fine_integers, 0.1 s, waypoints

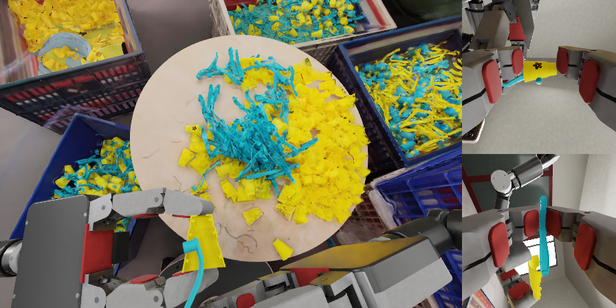R 290 42 451, -15 95 29, 20 -26 95, 11. L 369 17 403, 3 -92 39, 100 3 0, 51. Camera 393 9 668, 27 -10 -96, -7 -99 9
28953,4221,45063,41,-17404,-23099,1135,36914,1672,40342,8933,9247,-13408,5134

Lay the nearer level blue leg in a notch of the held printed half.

28865,4307,44807,-89,-17304,-22965,1129,36885,1691,40327,8920,9232,-13386,5094
